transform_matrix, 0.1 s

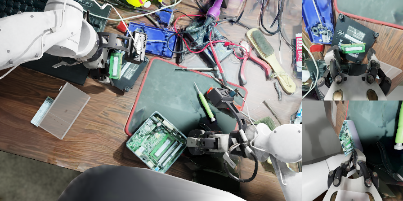R 291 -59 43, -15 82 -56, 28 -51 -81, 0. L 430 173 23, 4 -32 -95, -99 -15 1, 80. Camera 184 5 1008, 18 5 -98, 26 -97 0
right matrix: 0.948 0.281 -0.146 0.291 0.276 -0.508 0.816 -0.059 0.156 -0.814 -0.559 0.043; gripper: 0.000
left matrix: 0.141 -0.989 0.042 0.430 -0.935 -0.147 -0.323 0.173 0.325 0.006 -0.946 0.023; gripper: 0.080

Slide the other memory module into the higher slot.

right matrix: 0.949 0.276 -0.149 0.289 0.278 -0.520 0.807 -0.061 0.145 -0.808 -0.571 0.038
left matrix: 0.141 -0.989 0.043 0.429 -0.933 -0.147 -0.329 0.173 0.332 0.007 -0.943 0.023; gripper: 0.048
